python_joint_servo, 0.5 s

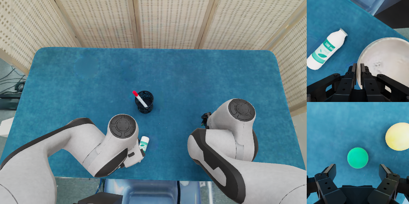R joints -17 0 25 -151 1 151 29, 422 -196 102, -1 1 -100, -93 -37 0, 76. L joints -39 -11 20 -163 16 144 66, 309 146 99, -9 13 -99, -58 80 16, 7. Camera 244 6 876, 35 6 -93, 14 -99 -1
right.servo_j([-0.304, -0.004, 0.433, -2.643, 0.021, 2.636, 0.509])
right.gripper.move(0.076)
left.servo_j([-0.679, -0.201, 0.353, -2.845, 0.275, 2.505, 1.148])
left.gripper.move(0.007)

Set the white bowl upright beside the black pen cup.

left.servo_j([-0.667, -0.135, 0.414, -2.689, 0.297, 2.450, 1.506])
left.gripper.move(0.000)
